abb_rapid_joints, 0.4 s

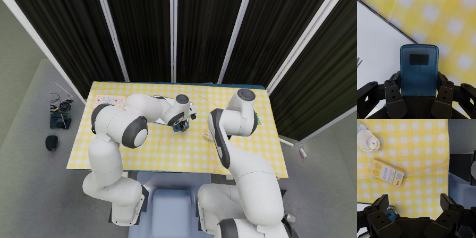R joints 0 -40 -1 -152 1 113 45, 339 -253 310, 1 2 -100, -100 2 -1, 85. L joints -7 21 -22 -131 16 150 -24, 459 -20 60, 0 0 -100, -89 -46 0, 52. Camera -101 -32 1232, 46 2 -89, 8 -100 2
T_ROB_R: MoveAbsJ [-0.3,-39.6,-1.0,-152.4,0.6,113.3,45.1], vmax, fine, tool0;
T_ROB_R: g_MoveTo 84.9;
T_ROB_L: MoveAbsJ [-7.5,21.4,-21.7,-130.5,15.7,149.9,-23.9], vmax, fine, tool0;
T_ROB_L: g_MoveTo 52.0;

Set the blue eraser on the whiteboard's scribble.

T_ROB_L: MoveAbsJ [-6.4,26.6,-18.9,-121.4,14.8,145.7,-24.0], vmax, fine, tool0;
T_ROB_L: g_MoveTo 12.0;
